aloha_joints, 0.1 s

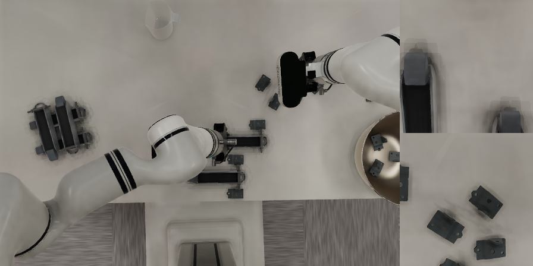R joints 62 93 -146 -40 -102 -57 -246, 455 -233 53, 18 -4 -98, 98 11 17, 30. L joints -61 -115 141 58 113 55 31, 291 -47 22, 1 -31 -95, 100 0 0, 30. Camera 295 20 720, 3 0 -100, -2 -100 0
[-1.061, -2.008, 2.468, 1.016, 1.974, 0.959, 0.537, 0.48, 1.086, 1.631, -2.544, -0.699, -1.782, -0.989, -4.302, 0.48]

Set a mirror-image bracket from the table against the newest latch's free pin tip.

[-1.061, -2.008, 2.468, 1.016, 1.974, 0.959, 0.537, 0.00, 1.088, 1.634, -2.542, -0.697, -1.780, -0.987, -4.302, 0.49]
